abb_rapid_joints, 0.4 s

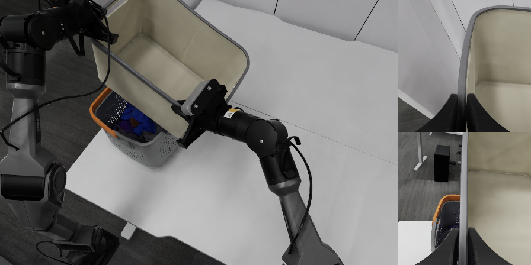R joints 45 122 -135 42 52 -51, 328 185 413, 14 92 -36, 99 -12 10, 6. L joints 25 91 -121 -14 63 34, 418 432 522, 88 15 -45, -2 -94 -35, 7. Camera 5 -28 942, 46 23 -86, 45 -89 0
T_ROB_R: MoveAbsJ [45.1,121.6,-135.2,42.1,52.2,-51.2], vmax, fine, tool0;
T_ROB_R: g_MoveTo 6.2;
T_ROB_L: MoveAbsJ [24.7,91.1,-121.4,-13.7,63.2,33.6], vmax, fine, tool0;
T_ROB_L: g_MoveTo 7.1;

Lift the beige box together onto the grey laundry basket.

T_ROB_R: MoveAbsJ [46.1,125.2,-133.4,45.1,48.7,-53.8], vmax, fine, tool0;
T_ROB_R: g_MoveTo 0.0;
T_ROB_L: MoveAbsJ [27.6,90.2,-113.8,-17.0,58.4,38.8], vmax, fine, tool0;
T_ROB_L: g_MoveTo 0.0;
